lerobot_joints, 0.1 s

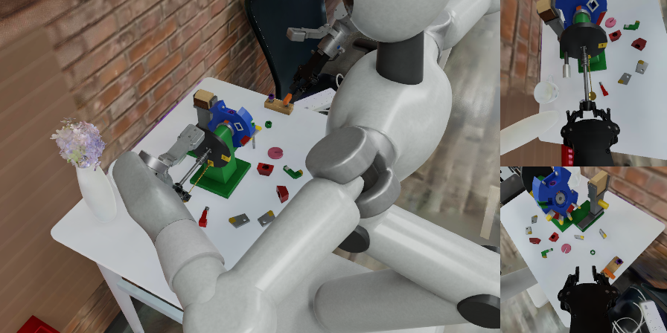R joints 90 105 -114 -113 53 20 42, 319 -325 151, 36 55 -76, 76 -64 -11, 31. L joints -52 67 62 -104 -19 18 -56, 415 192 155, 21 -53 -82, -97 -1 -25, 22. Camera -76 710 983, 32 -60 -73, -88 -47 0
{"right_j1.pos": 90.4, "right_j2.pos": 105.0, "right_j3.pos": -114.2, "right_j4.pos": -113.1, "right_j5.pos": 53.5, "right_j6.pos": 19.9, "right_j7.pos": 42.3, "right_grip.pos": 45, "left_j1.pos": -51.7, "left_j2.pos": 67.0, "left_j3.pos": 62.4, "left_j4.pos": -103.9, "left_j5.pos": -19.2, "left_j6.pos": 17.8, "left_j7.pos": -55.9, "left_grip.pos": 31}

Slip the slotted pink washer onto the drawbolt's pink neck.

{"right_j1.pos": 90.4, "right_j2.pos": 105.0, "right_j3.pos": -114.2, "right_j4.pos": -113.1, "right_j5.pos": 53.5, "right_j6.pos": 19.9, "right_j7.pos": 42.3, "right_grip.pos": 46, "left_j1.pos": -51.8, "left_j2.pos": 66.3, "left_j3.pos": 62.5, "left_j4.pos": -104.4, "left_j5.pos": -19.0, "left_j6.pos": 18.8, "left_j7.pos": -55.6, "left_grip.pos": 0}
